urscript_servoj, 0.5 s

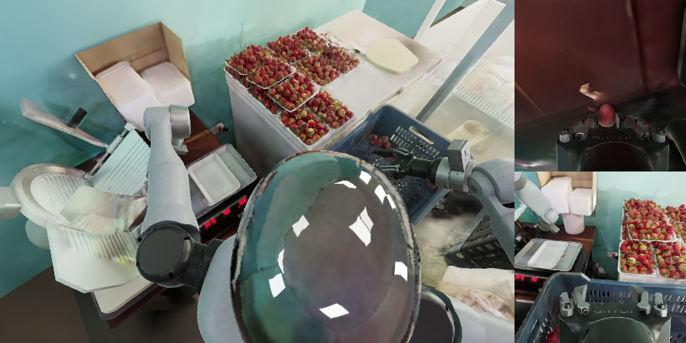R joints -140 3 112 121 70 -37 -41, 410 -202 424, 43 70 -57, 85 -52 0, 69. L joints 158 62 -18 -55 -83 24 40, 376 644 17, -32 46 -83, -82 -57 0, 27. Camera -56 36 1045, 49 11 -87, 22 -98 0
servoj([-2.4376, 0.0539, 1.9528, 2.1166, 1.2244, -0.6380, -0.7229]) # right
rq_move(83) # right
servoj([2.7553, 1.0852, -0.3093, -0.9682, -1.4498, 0.4125, 0.7064]) # left
rq_move(188) # left

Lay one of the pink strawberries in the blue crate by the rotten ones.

servoj([-2.4815, -0.2151, 1.9251, 2.1867, 1.3737, -0.6206, -0.4579]) # right
rq_move(107) # right
servoj([2.6706, 1.1143, -0.2843, -1.0402, -1.4480, 0.4280, 0.7181]) # left
rq_move(190) # left
